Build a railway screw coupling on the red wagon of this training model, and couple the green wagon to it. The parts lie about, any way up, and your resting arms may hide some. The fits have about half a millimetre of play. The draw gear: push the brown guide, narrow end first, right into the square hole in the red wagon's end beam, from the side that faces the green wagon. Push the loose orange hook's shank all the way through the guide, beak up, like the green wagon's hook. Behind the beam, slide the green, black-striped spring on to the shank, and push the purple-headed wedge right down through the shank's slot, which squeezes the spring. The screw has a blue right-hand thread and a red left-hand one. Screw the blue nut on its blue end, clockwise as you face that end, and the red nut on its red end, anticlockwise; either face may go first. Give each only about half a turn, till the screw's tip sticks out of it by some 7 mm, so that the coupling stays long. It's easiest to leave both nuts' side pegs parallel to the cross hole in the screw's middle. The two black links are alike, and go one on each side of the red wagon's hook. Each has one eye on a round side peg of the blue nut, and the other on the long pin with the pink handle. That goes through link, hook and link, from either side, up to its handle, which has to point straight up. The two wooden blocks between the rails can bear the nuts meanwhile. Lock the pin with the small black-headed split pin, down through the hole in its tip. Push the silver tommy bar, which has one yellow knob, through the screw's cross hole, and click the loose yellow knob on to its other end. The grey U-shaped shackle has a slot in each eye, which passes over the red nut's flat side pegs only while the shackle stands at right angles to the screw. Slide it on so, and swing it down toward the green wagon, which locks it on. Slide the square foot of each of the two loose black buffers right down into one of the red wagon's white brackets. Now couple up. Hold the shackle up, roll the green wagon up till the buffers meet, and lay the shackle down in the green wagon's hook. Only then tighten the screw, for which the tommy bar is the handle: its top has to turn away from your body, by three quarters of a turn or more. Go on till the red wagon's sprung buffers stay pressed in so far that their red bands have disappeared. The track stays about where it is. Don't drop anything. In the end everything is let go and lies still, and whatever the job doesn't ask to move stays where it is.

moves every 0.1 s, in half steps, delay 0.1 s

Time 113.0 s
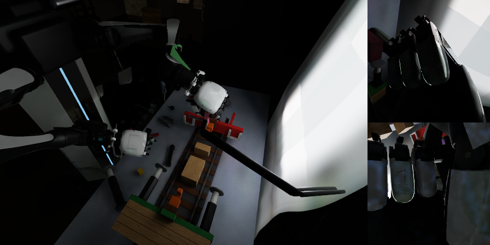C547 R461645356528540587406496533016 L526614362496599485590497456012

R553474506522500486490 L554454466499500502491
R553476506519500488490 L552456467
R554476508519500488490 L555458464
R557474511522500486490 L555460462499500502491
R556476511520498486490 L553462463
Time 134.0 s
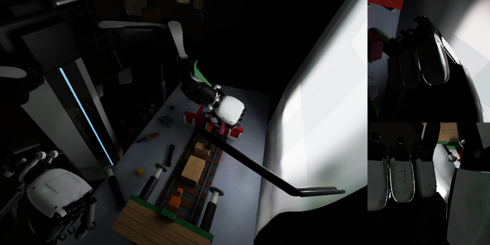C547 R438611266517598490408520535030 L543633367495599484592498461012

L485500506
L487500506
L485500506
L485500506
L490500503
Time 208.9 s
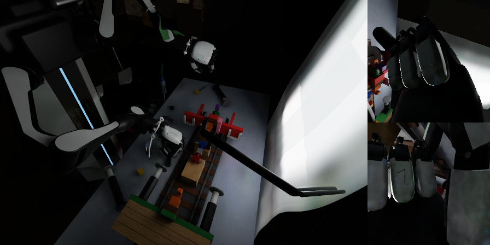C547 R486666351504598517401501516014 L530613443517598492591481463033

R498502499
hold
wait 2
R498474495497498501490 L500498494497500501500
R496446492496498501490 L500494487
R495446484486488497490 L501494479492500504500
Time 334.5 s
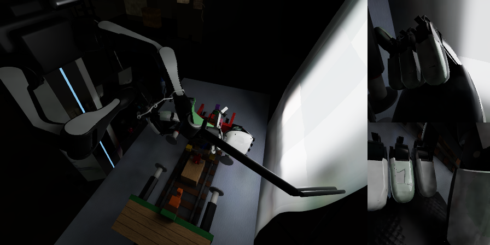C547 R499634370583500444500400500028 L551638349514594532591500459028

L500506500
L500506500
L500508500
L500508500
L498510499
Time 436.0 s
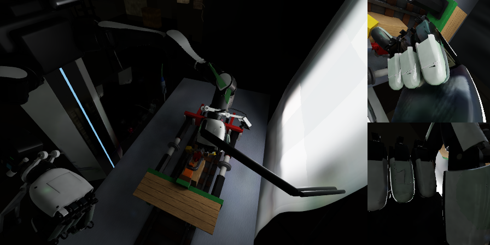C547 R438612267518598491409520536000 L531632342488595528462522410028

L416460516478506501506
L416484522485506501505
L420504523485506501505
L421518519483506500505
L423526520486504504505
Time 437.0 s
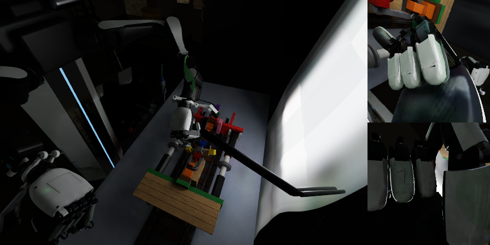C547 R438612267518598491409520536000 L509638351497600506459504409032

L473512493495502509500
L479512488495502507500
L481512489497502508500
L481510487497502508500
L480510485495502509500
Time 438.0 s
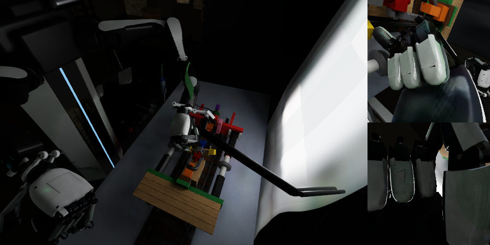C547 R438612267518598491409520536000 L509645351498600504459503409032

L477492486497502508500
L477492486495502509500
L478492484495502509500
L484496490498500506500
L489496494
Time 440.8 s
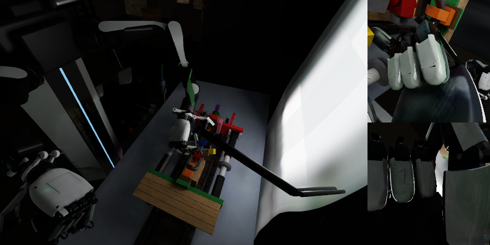C547 R438612267518598491409520536000 L508651348494600503459500409018

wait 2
L498490499504496514490
L494480500508490526490
L495474496509490529490
L497474497511494529490
L499474497512498532490
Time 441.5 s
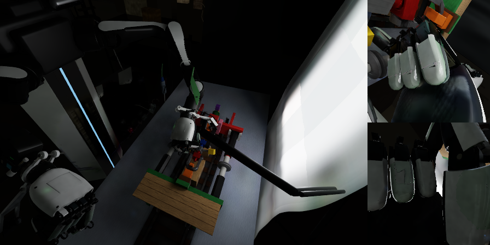C547 R438612267518598491409520536000 L506647349474596509465500406018

L501474498512500532490
L503474499512502532490
L503476497514502532490
L506478496514502532490
L506480496514502532490
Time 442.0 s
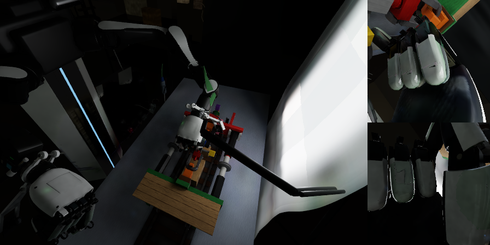C547 R438612267518598491409520536000 L506642349451585520465501406018

L506480494512500534490
L506482494510500533490
L506484494503496535490
L508484494498492535490
L506490496499494521523
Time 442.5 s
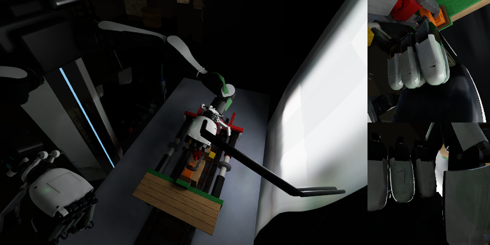C547 R438612267518598491409520536000 L507638348426563524467497406018

L503496497500498506523
L503498497499500502517
L503498499499500502511
L501498498500498500508
L499500497500498500506
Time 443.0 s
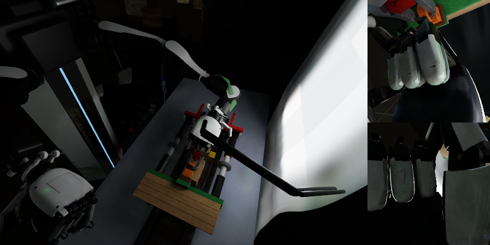C547 R438612267518598491409520536000 L508637348424561524467496406030

L500498500500500500505
L502500501500500500505
L502500501
hold
hold
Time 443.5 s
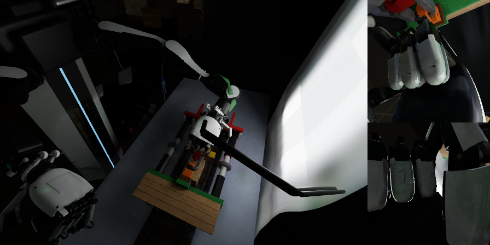C547 R438612267518598491409520536000 L508637348424561523468496405032

L506490502
L509478503
L516466503
L520460505
L516474503
L506490500
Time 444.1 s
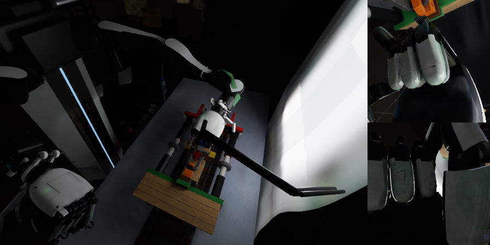C547 R438612267518598491409520536000 L511630349424561522468495405032

hold
L497504501
hold
hold
hold
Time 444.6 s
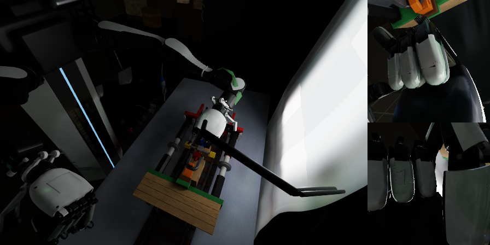C547 R438612267518598491409520536000 L511630349424561523468495405032

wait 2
L518494491494498485500
L536486483488496473500
L537478479484496467500
L536476483484494467500
L527484490486494468500
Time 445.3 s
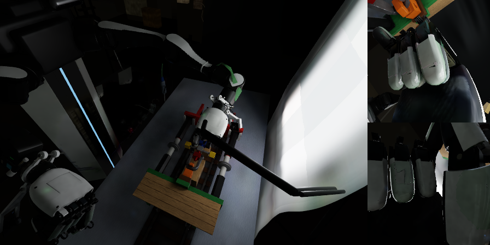C547 R438612267518598491409520536000 L517629345436575517468494405032

L521488495486494468500
L513492500486496466500
L508494503486496466500
L499494504484494467500
L495498507484494467500
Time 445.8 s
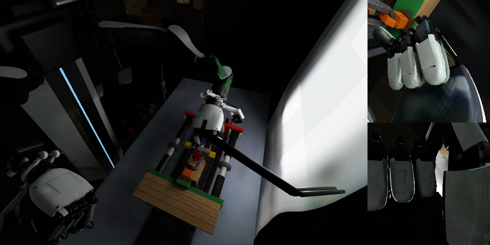C547 R438612267518598491409520536000 L521627342461592504469492405032

L488502511486494468500
L482508515487494470500
L475510517487494470500
L472514520487494470500
L468516521487494470500
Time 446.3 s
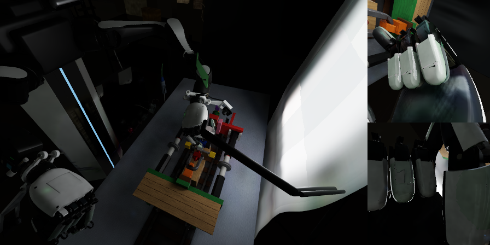C547 R438612267518598491409520536000 L518629343494599489469488406032

L464518524488494473500
L464520524493494478500
L469520523495494484500
L474516519496496488500
L474518519496496492500
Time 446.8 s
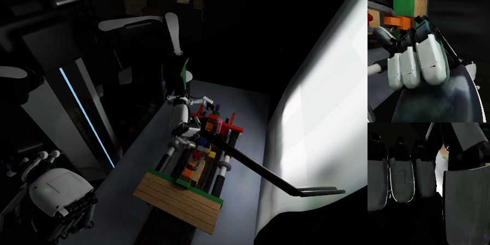C547 R438612267518598491409520536000 L512632346516597480469486406032

L478516516496496492500
L476516515496496494500
L475516512496498492500
L470520513496498494500
L468520512496498494500
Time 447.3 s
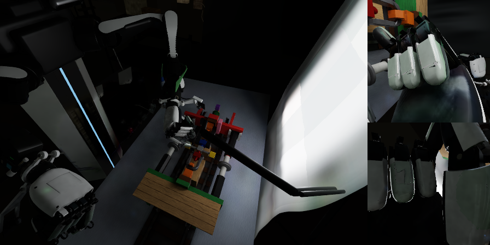C547 R438612267518598491409520536000 L508635349530592476469485406032

L469518510496498494500
L474514508496498494500
L481510506
L489512502498500499500
L498512499
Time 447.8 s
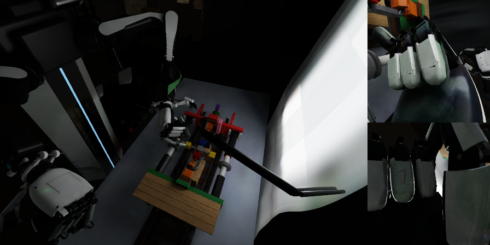C547 R438612267518598491409520536000 L504638351536590473469484406032

L501516498499500497500
L504516499498500495500
L504514499
L502510501
hold
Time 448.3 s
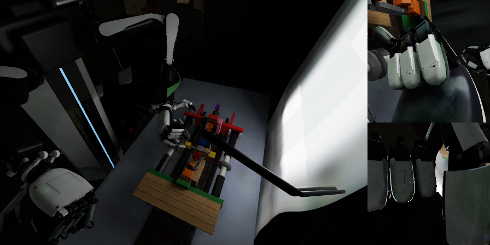C547 R438612267518598491409520536000 L503641351537589472468484406032

hold
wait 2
L506506496
L508510494
L510510495
L510510495
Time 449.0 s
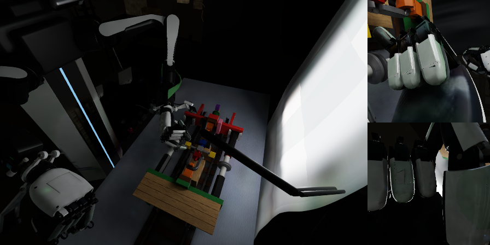C547 R438612267518598491409520536000 L505643350537589472469484406032

L511510493
L509512493500498500500
L506508496
L501504496500500500467
L501502498500500500467
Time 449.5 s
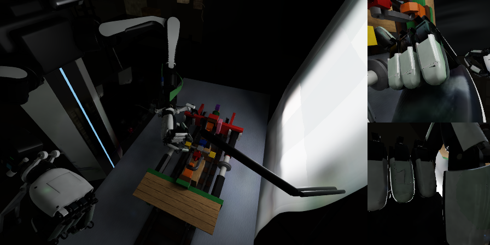C547 R438612267518598491409520536000 L507644349538589473470484406027

L500500500500500500481
L500500500500500500485
L500500500500500500485
L500500500500500500485
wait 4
L500494500494496513490
L502488501489492526490
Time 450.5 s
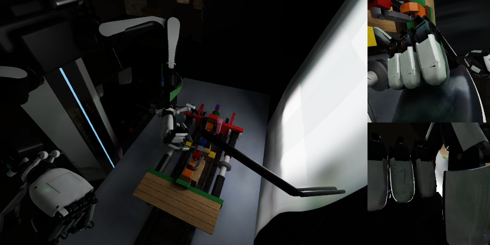C547 R438612267518598491409520536000 L506645349536589472471482406018

L506484500488490528490
L509482499488490528490
L509482499488490528490
L509482499488490528490
L511482499488490530490
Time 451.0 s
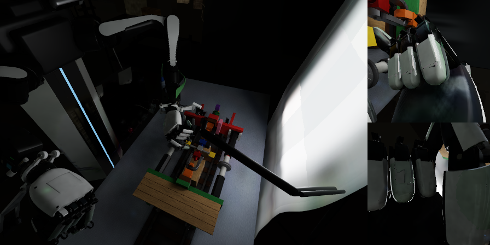C547 R438612267518598491409520536000 L506642349511593465486466407018

L511482499486490529490
L513482500486490529490
L515482501487488531490
L517482500491488531490
L518480498495488532490
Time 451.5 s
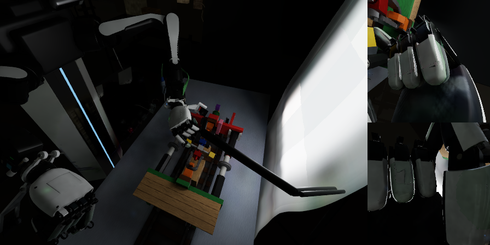C547 R438612267518598491409520536000 L507639349488589457503457410018

L520478496502490532490
L523478495508494532490
L525480494506492532490
L525482494505490529490
L523486495504488527490
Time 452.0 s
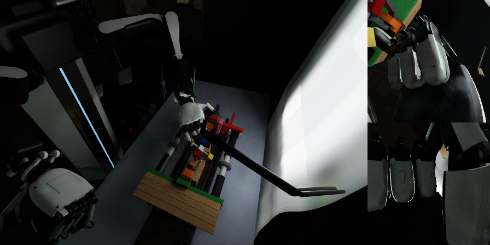C547 R438612267518598491409520536000 L509635348463583459521465409018

L523486495499484527490
L522488497499482527490
L525488496501482528490
L525490496505482529490
L527492496507484528490
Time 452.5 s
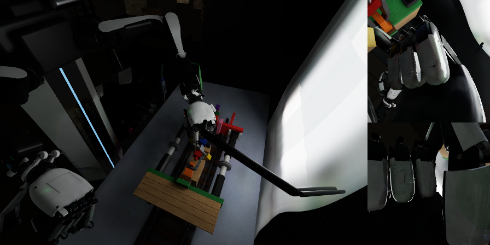C547 R438612267518598491409520536000 L511633347448572454540473412018

L525494496507488522490
L524494498507492517490
L517498500506496506523
L515500499503498497523
L511500499501498498516
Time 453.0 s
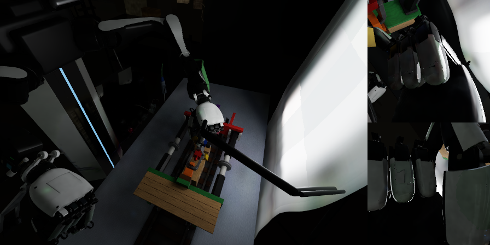C547 R438612267518598491409520536000 L514632346439565454549485414022

L506498500500498500510
L503498499500500500507
L501496498498500499506
L501498498499500497505
L498498499499500502505
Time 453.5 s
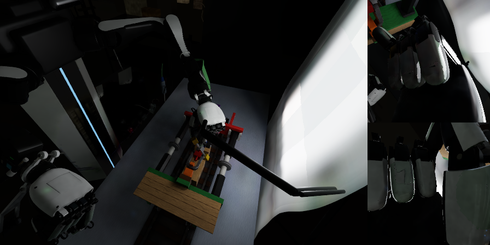C547 R438612267518598491409520536000 L516632346441566454550485415031

hold
hold
L501488503
L499476504
L502462505
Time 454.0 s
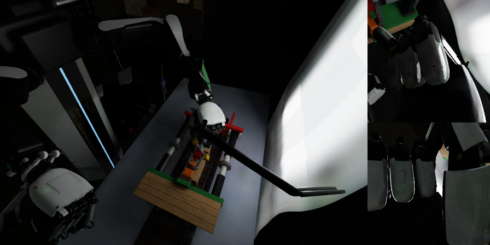C547 R438612267518598491409520536000 L515631346440565454550486414032

L502454507
L504472508
L506490506
L502502505
L499502502
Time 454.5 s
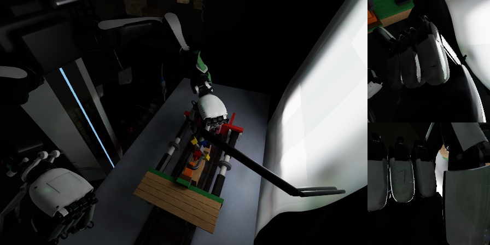C547 R438612267518598491409520536000 L515624347440565453549484414032

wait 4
L521478495497496490500
L541452487494490481500
L541462485498492476500
L532490486505498472500
L518520496514502471500
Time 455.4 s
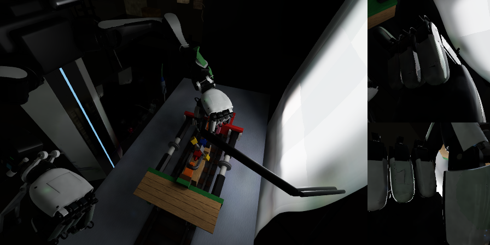C547 R438612267518598491409520536000 L522619346451572451551477417032

L506532502518502472500
L499532508519504470500
L496526511517506468500
L494512511515508469500
L492506512513510469500
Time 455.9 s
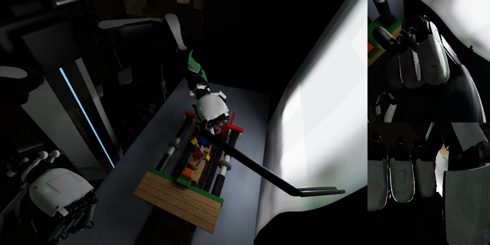C547 R438612267518598491409520536000 L525625348475590465540477411032

L490498511511512468500
L490494511511514468500
L488488511509514469500
L488486511509514469500
L488482511509514467500
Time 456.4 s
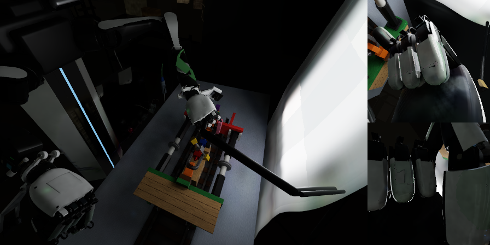C547 R438612267518598491409520536000 L523623350500597476523476406032

L487480508507512468500
L485480506505510468500
L487480506505510466500
L485482501505506466500
L485482499504504465500
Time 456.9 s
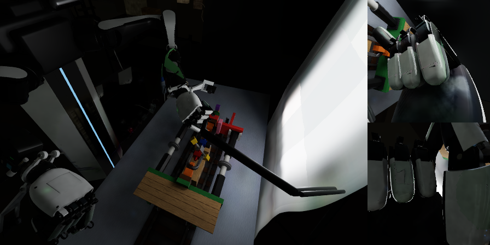C547 R438612267518598491409520536000 L521619352525595480509477403032

L487494494498496470500
L492504493493488470500
L491516490487482476500
L485522488481480481500
L474522489474482485500
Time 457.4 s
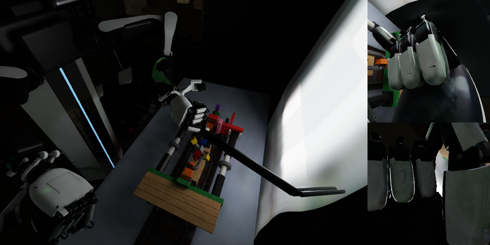C547 R438612267518598491409520536000 L522618352551583480512470405032

L465520490470484488500
L454510493469490487500
L447500494467494486500
L457518496481498487500
L472538497497500490500
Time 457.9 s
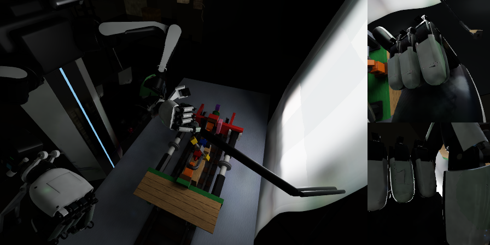C547 R438612267518598491409520536000 L512619352566567465515444419032

L484542497505500493500
L488532498502500494500
L491520497
L494516494499502496500
L498516493
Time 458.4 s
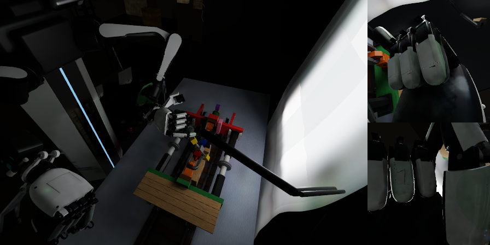C547 R438612267518598491409520536000 L510626351568565466512445418032

L498518493
L498518493501502498500
L499516491499502496500
L498514493
L499508496
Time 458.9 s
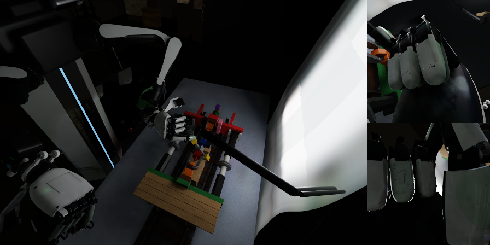C547 R438612267518598491409520536000 L510630350570563466510445417032

L499504497
hold
hold
L502506494
L505512491
L507514492
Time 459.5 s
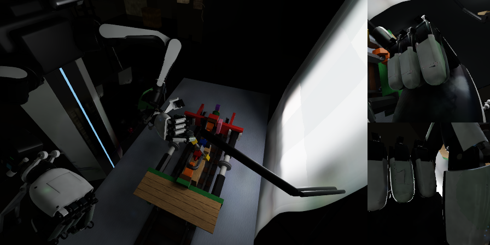C547 R438612267518598491409520536000 L510631350570563466510444418032

L505512491
L506512489
L506514489
L505510493
L501504496500502500467
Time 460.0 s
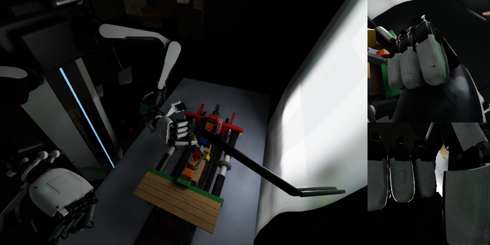C547 R438612267518598491409520536000 L512634348570563466510444418032

L499502497500502500467
L501500498501500498480
L500502500500500500486
L500502500500500500486
L500502500502500501486
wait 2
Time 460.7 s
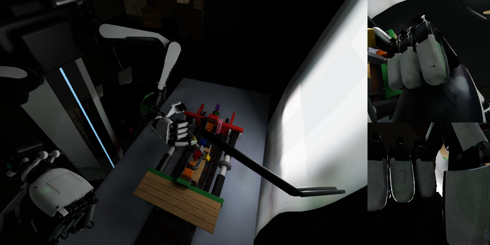C547 R438612267518598491409520536000 L512634347570562465509444418018

hold
hold
L503496499501490511490
L506492496500480523490
L507488492499476527490
L505486491497476527490
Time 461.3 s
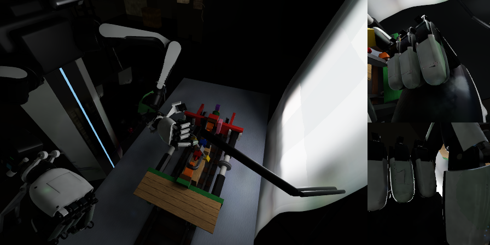C547 R438612267518598491409520536000 L513634347566570473522447418018

L507488492498476525490
L511488493498476525490
L511488493500476525490
L513488494500474523490
L513490494502474524490
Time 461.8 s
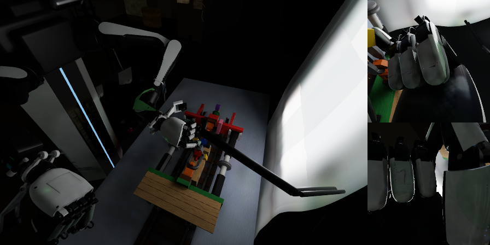C547 R438612267518598491409520536000 L514632346550585487552458426018

L515490493504474525490
L516490491506478525490
L518490491508480526490
L522490493510488527490
L524492491511494529490
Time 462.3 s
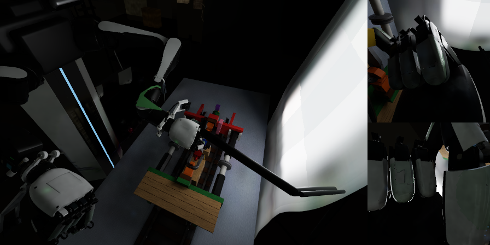C547 R438612267518598491409520536000 L517632345530596502572479434018

L526494492510498531490
L526494492510500531490
L524496491509506530490
L524498491507510530490
L522498491507508530490
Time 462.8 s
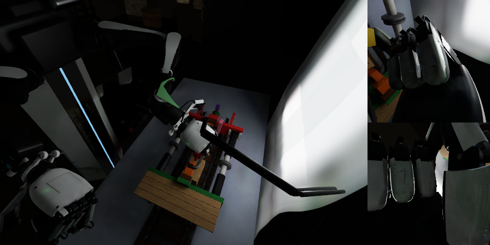C547 R438612267518598491409520536000 L521632343505599513571505430018

L523500489509504530490
L525502490510500531490
L524504491512496532490
L522504491510496531490
L522504491510498531490
